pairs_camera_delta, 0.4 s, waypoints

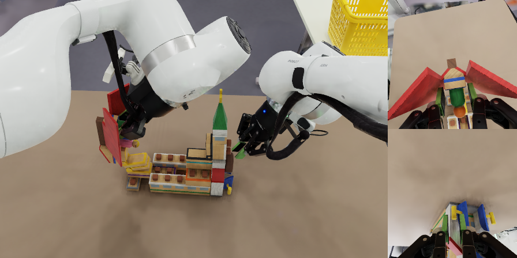R 123 60 861, -50 66 56, 32 74 -59, 20. L -161 -7 716, -68 42 60, 7 -78 62, 40. Camera 778, 0 -62 -78

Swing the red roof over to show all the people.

R: position x=+0 y=+0 z=-1 rotation rx=+0.0 ry=+0.1 rz=-0.1 grip=+1 | L: position x=+0 y=-1 z=-2 rotation rx=-0.3 ry=+0.7 rz=+0.4 grip=-40
